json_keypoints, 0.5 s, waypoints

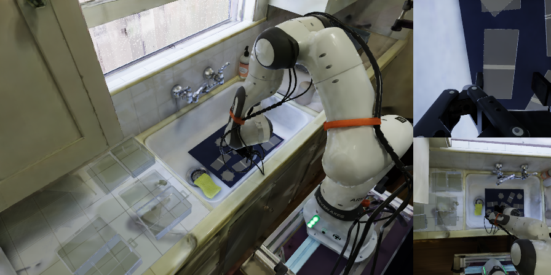R 431 -104 -116, 1 -3 -100, 100 -8 1, 61. Camera -49 565 868, 51 -46 -73, -67 -74 0
{"arm": {"points": [430.7, -101.0, 3.9, 391.1, -101.2, -116.3, 471.8, -107.5, -115.7]}}

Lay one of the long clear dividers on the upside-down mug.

{"arm": {"points": [433.2, -101.6, 2.1, 394.0, -100.0, -118.4, 475.0, -107.6, -117.3]}}
